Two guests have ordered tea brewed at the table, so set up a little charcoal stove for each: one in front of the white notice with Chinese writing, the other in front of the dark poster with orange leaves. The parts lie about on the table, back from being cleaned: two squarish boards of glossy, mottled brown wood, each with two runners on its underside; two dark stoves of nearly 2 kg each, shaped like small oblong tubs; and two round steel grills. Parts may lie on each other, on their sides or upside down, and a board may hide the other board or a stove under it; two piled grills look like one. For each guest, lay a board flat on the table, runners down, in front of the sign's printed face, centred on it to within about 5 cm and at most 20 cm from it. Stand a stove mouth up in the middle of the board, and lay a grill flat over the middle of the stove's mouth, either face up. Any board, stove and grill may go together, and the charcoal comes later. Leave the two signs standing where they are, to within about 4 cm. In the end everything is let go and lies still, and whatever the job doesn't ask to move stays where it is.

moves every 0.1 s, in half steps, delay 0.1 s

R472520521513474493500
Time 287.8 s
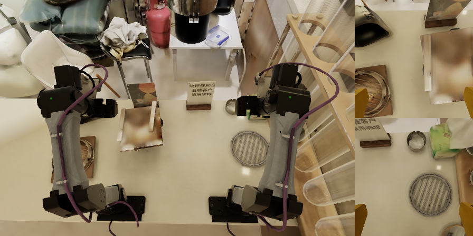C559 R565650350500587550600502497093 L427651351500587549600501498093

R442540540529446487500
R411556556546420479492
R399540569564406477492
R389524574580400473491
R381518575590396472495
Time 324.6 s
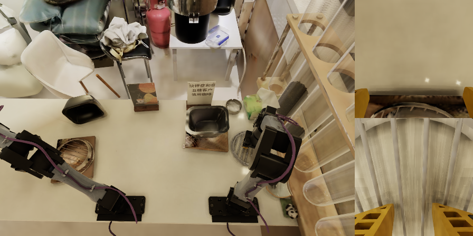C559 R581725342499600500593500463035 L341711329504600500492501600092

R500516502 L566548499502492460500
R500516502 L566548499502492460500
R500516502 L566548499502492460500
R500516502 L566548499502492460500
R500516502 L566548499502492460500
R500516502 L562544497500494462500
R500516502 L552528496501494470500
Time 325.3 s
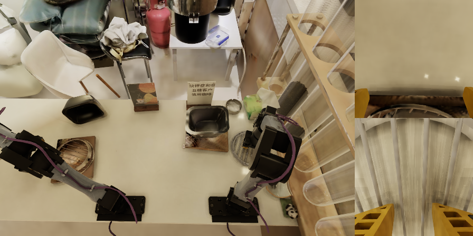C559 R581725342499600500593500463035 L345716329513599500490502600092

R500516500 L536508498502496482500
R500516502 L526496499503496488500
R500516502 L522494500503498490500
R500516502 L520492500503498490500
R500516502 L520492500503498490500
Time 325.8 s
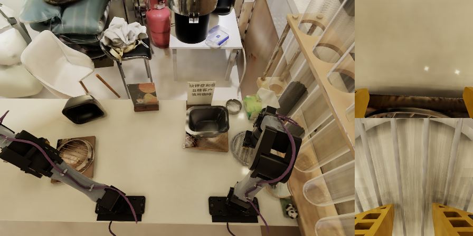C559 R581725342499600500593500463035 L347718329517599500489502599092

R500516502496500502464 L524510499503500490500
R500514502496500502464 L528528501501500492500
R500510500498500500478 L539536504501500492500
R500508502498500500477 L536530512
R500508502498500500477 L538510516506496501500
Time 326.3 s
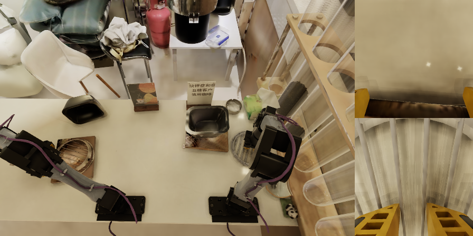C559 R581725342499600499593501463023 L352724326523597498488505599092

R500506502 L546498517506494503500
R502504502 L568498513506486501500
R500504502 L583496509504480500500
R502488502 L597496506504472496500
R504472502 L601494505503468494500
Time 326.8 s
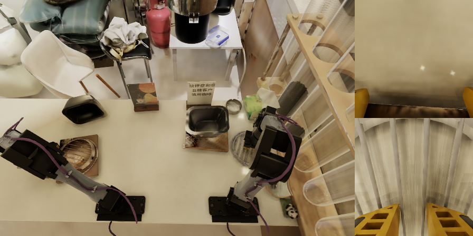C559 R581725342499600499593501463023 L361724326518598502478502598092

R504450502 L600494509503466492500
R506426501 L600492511503464492500
R507392505504502498490 L599492520503468494500
R504366504510502497490 L599492524503472494500
R500344498513502495490 L596492532503480494500
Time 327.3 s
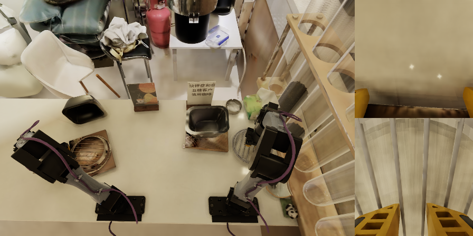C559 R582716344499600500593500463023 L377724326516599505459502591092

R497338492513502495490 L593492538503486494500
R489340489512502495490 L591492543505490491500
R485344488510502497490 L591492543505494491500
R453364495506496501490 L593492542505494491500
R424382504506492503490 L593492542505496493500
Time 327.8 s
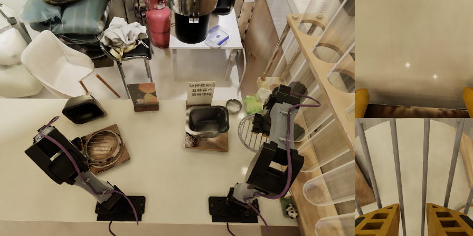C559 R582688347504599510594500465023 L391724333516599506455502589092

R391420512503488510490 L593492542505496491500
R375448517501490514490 L591490541505496491500
R374468522501492514490 L591490541505496491500
R377476531502494516490 L589490539505498493500
R385484536498494514490 L587492543505506493500
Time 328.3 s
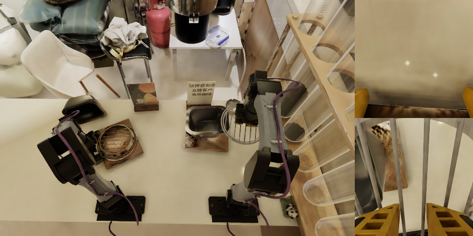C559 R558680352498599511598504481023 L406724341515599505456502590092

R394488540495494513490 L584490547503512492500
R401492537491492509490 L580490552503520492500
R405492532491490507490 L574490556503526494500
R411494530487488505490 L573490559503530494500
R412496525484486504490 L574492554503532494500
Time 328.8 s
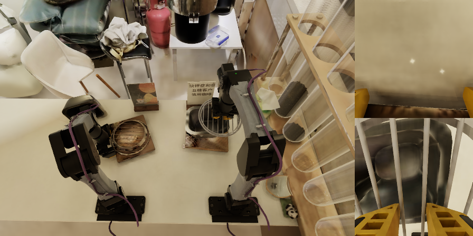C559 R537682361494600505600506494023 L419724351516599504469502595092

R443490514488494503490 L576492548501532492500
R472488499492500503490 L577492542501532492500
R497482486494506503490 L576492530499526492500
R503478488496508502490 L577492520499522492500
R501478492498508502490 L557492508497514492500
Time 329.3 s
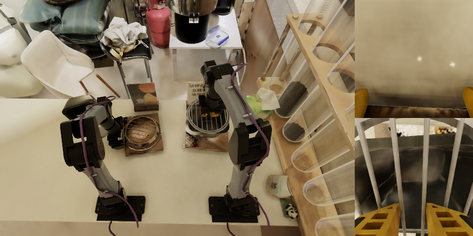C559 R529684363494600499600506500023 L431724359516599502486500599092

R501478494500508504490 L537492504497508492500
R502478496500508504490 L502482500497504492500
R502478496500508504490 L477472496499502492500
R502478496500508504490 L465444494499504492500
R502480496500508504490 L457420493499504494500
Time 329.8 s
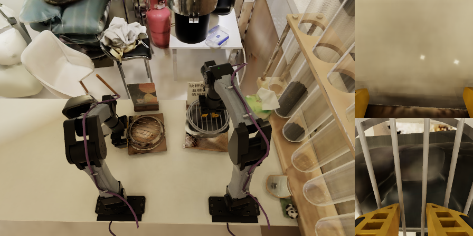C559 R529684363494600499600506500023 L430723360518598501487501599092

R502480496500506504490 L465396492499508494500
R502478496500506504490 L475382489499510494500
R502478496500506504490 L490406483499510494500
R502480496500506504490 L502432480499510494500
R502480496500506504490 L512456477499510494500
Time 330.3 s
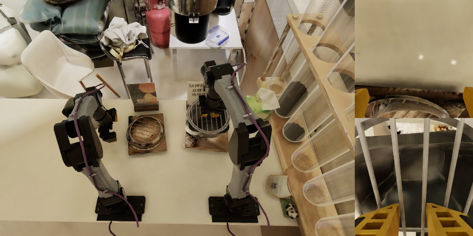C559 R529684363494600499600506500023 L423710361518598500487503599092

R502478496500506504490 L512464483502508496500
R502478496500506504490 L509464491506508495500
R502480496500506504490 L510464495508506497500
R502480496500506504490 L510464495508506497500
R502478496500506504490 L510464495508506497500
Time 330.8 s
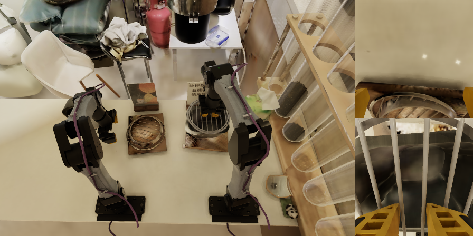C559 R529684363494600499600506500023 L423710359519598498488505599092

R502478496500506504490 L508464495508506497500
R502478496500506504490 L508466495508506497500
R502478496500506504490 L510466495508506497500
R502478496500506504490 L510466495508506497500
R502482496500506504490 L508466495508506497500
R502488496500506502490 L510466495508506497500
R500494496 L510466495508506497500
R500494498 L508466495508506497500
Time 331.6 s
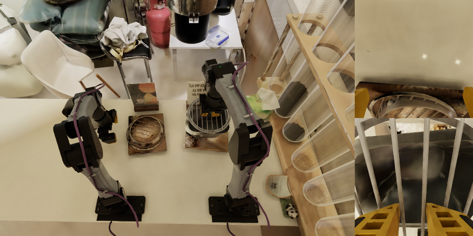C559 R529682363493600499600507498023 L423710359519598498488505599092

R500494498 L508466495508506497500
R500494498 L508466495508506497500
R500494498 L510466495508506497500
R500494498 L510466495508506497500
R500494498 L508470495506504497500
R500494498 L508478495504504496500
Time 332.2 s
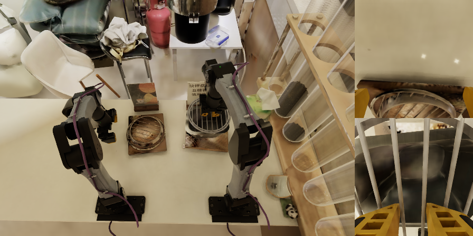C559 R529682363493600499600507497023 L423708359518598499488503599092

R500494498 L508480497502504496500
R500494500 L508480497504504496500
R500494500 L506480497504504496500
R500494500 L506480499504504498500
R500494500 L506480499
R498510498 L506480499
R498526498 L506480499
R498534498 L506480499
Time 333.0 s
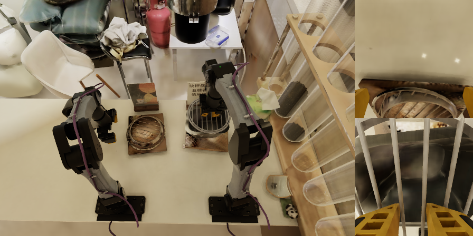C559 R529683362493600498600507496023 L424708359519598499489504599092

R496536502 L504480502
R493530511508498501490 L504484502
R491528513510498503490 L502490502
R491526511510498503490 L502496500
R493526511508498503490 L502496502
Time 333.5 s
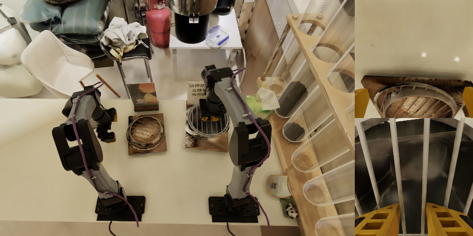C559 R530689361494600496600506496023 L424706359520598500490502599092

R493522511508498501490
R491522511506498501490 L502496502
R491522511506498501514 L502498502
R493520513506498501505
R493516513 L502498502
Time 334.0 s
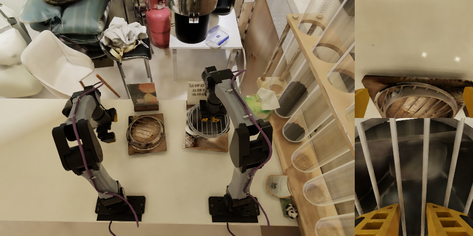C559 R530689361493600498600507496031 L424706359520598499490503599092

R495512509 L502498502
R499492506 L502498502
R501474506 L500498502
R501456506 L462476522532490517494
R500448502 L424456542560480536494
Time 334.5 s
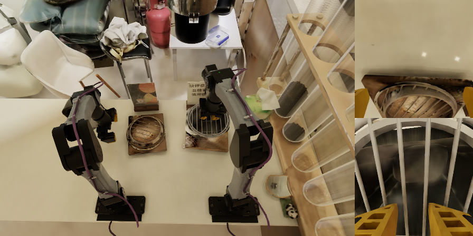C559 R529684363492600502600508497028 L424705359519598501490501599090

R467466493507498491500 L396444557582470550491
R434486487514498484500 L379442571589462557494
R400504483522498480500 L378452581586458555492
R386504486532502478500 L376454586584456551495
R385510496536508480500 L378446585584456549500
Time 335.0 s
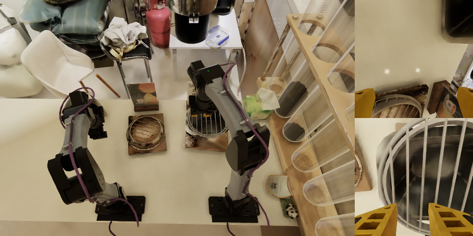C559 R514678358497600509600503503028 L409697364491588547480453586078

R384518506538512482500 L380432583584456547500
R381530513538514484500 L386424579583458545500
R375540517537514484500 L389418574583458543500
R382570527533514486500 L401444571570464535500
R391588530529514489500 L411470572557472528500
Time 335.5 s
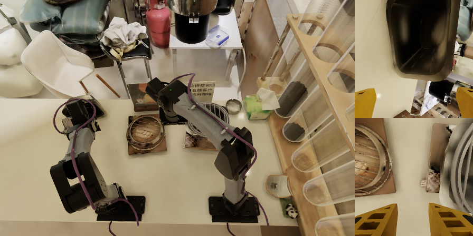C559 R489682353505597525600494503028 L394692374464560571481421557078

R419608533523512491500 L432486556540478520500
R437622535519510494500 L453490533530482513500
R464622542515508494500 L468478518523486510500
R481616546514506497500 L471478513521486510500
R486584542514504497500 L475486509515488506500
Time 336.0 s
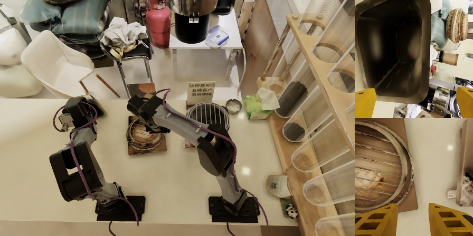C559 R479699355508595530600492498028 L389692380458550576483413547078

R489556533512502497500 L475492507513488507500
R493536529512502497500 L476494505513488505500
R499534524510502495500 L476494505513488505500
R502534522507502493500 L476494505513488505500
R504536520507502491500 L476496505513488505500
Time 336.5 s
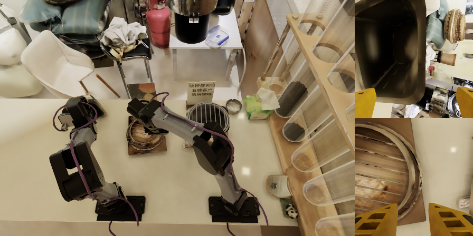C559 R477702357506595532600494498028 L389691380458549576483413546078

R506536517507502491500 L476496505513488505500
R504534518507502491500 L479496506511490505500
R504536518507502491500 L481496506509492505500
R504536518507502491500 L483496506509492505500
R506536517507502491500 L483496506509492505500
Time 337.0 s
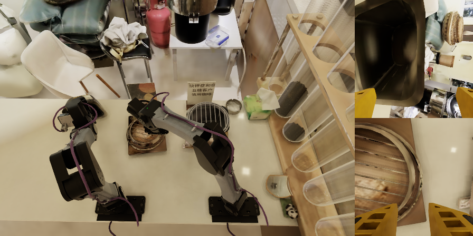C559 R477701357506595532600495498028 L388691380456548576482412545078

R504536518507500491500 L483496506509492505500
R506536517507500491500 L483496506509492505500
R506536517507502491500 L483496506509492505500
R506536515505502489500 L487496505508494503500
R508536515505502489500 L488494505508496503500
R508536515505500489500 L488494505508496503500
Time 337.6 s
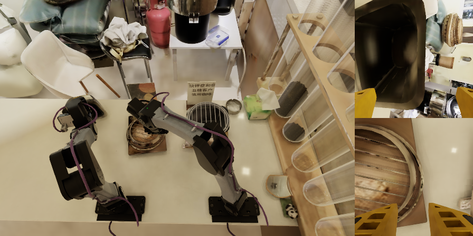C559 R476701357505594532600495498028 L387691380455547576482412544078

R508536515505500489500 L488494505508496503500
R506536515505500489500 L488494505508496503500
R508536515505502489500 L491494507508496503500
R508536515505502489500 L490494505508496503500
R508536515505502489500 L490494505506496503500
R506536515505500489500 L492492505506496503500
R508536515505502489500 L492492505506496503500
R505532513505500491500 L492494505506498503500
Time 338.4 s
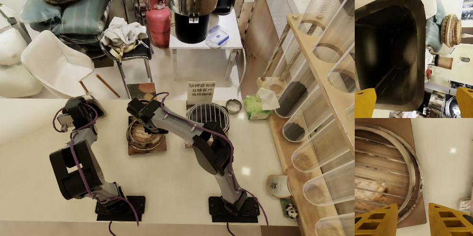C559 R477703357507594533600493498028 L387691380454546576482412543078

R505526513505500493500 L492494505506498501500
R503524512506500495500 L492494505506498501500
R505526510505500493500 L494494505506498501500
R505524510503500494500 L495494507506498501500
R505522510503500494500 L495494507506498501500
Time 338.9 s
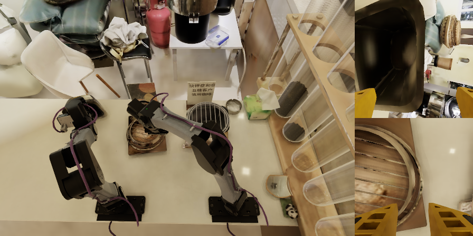C559 R477703358507594533600493497028 L387691380454546576482411543078

R505522510503500494500 L497494506
R504540518503500494500 L483500526
R503556526503500494500 L466504544504498504500
R503570532503500494500 L456506561506500503495
R503578532503500494500 L449486572511500505495
R503570528503498494500 L456476573515502506482
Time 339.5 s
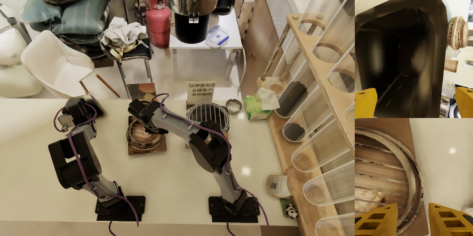C559 R477709360508594533600493495028 L382698385453551573479414547073

R501558524506496495500 L461480571515502508484
R500552522506494495500 L467490566515504506474
R502552520506494495500 L469498564513504507482
R504546518503494494500 L477488549513504507491
R505538513503496494500 L484474536513504507500
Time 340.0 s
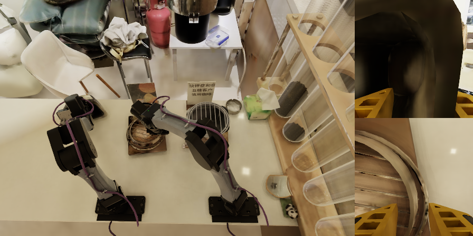C559 R477714363508594534600494495028 L376702394452549573479413545041

R505532510503496494472 L493470525513504507460
R505528508503494494472 L493468525511504507460
R505528508501494492490 L498486516504504504482
R503530506501496494495 L501496512502504500491
R503530506501496494495 L501496512502504500491
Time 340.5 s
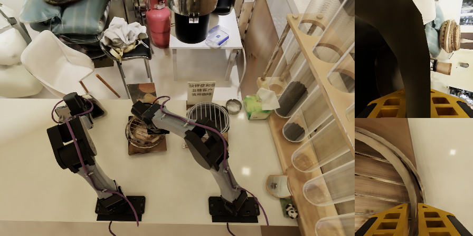C559 R477715364508594534600493495006 L374699396451545575482411541010

R503530506501496494495 L499496512502504500491
R503530506501496494495 L499496512
R503530506501496494495 L499496512
R503530506501496494495 L499496512
R502530504502496496495 L499496512
R502530504 L499496512
R502530502 L499496512
R502530502 L499496512
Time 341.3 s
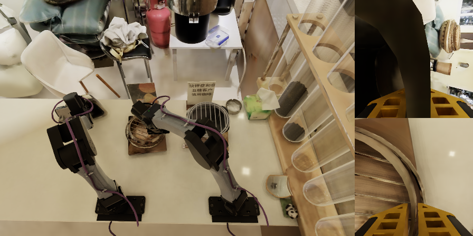C559 R477715364508593535600492497006 L374699396451545575482411541010

R502530502 L501496512
R502530500 L500496514
R502530502 L499496512
R502510500 L495444525515504508491
R502492500 L488394537528504515491
R504472500 L482342554536504520491
R504454500498500500495 L475290569543504524491
R507430493 L470242580547502527491
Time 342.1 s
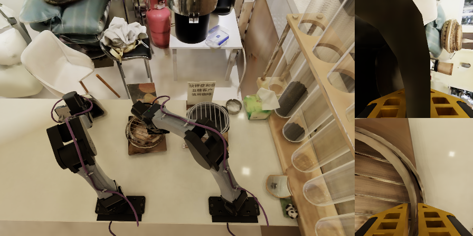C559 R478714364509593535600491497006 L374699397452549573480413545010

R508408485 L467196586556502532491
R521396450 L478186575550502531491
R529380418 L485176564545500529491
R543368395505502508495 L503176550536504532491
R549372378505502508495 L523186542528510535491
